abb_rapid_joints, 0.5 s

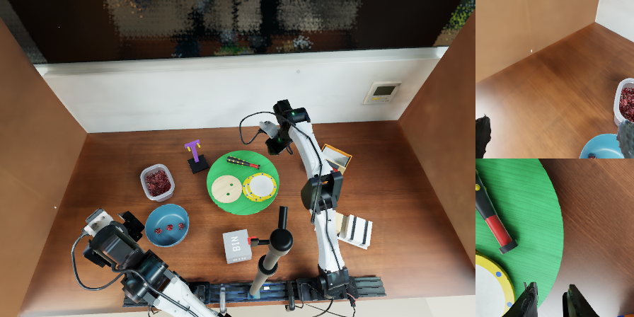R joints 13 139 146 -86 -10 -27, 486 -102 170, 16 22 -96, 67 -74 -6, 16. L joints 52 30 60 -56 2 2, 128 397 340, 57 69 -45, 77 -64 1, 90. Camera -106 41 1012, 55 0 -83, -3 -100 -2
T_ROB_R: MoveAbsJ [13.0,138.8,146.3,-85.7,-10.1,-26.7], vmax, fine, tool0;
T_ROB_R: g_MoveTo 15.8;
T_ROB_L: MoveAbsJ [51.8,30.2,60.1,-55.9,2.3,1.6], vmax, fine, tool0;
T_ROB_L: g_MoveTo 90.1;

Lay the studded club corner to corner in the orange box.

T_ROB_R: MoveAbsJ [22.4,147.7,158.3,-86.7,-13.8,-44.4], vmax, fine, tool0;
T_ROB_R: g_MoveTo 15.2;
T_ROB_L: g_MoveTo 90.2;
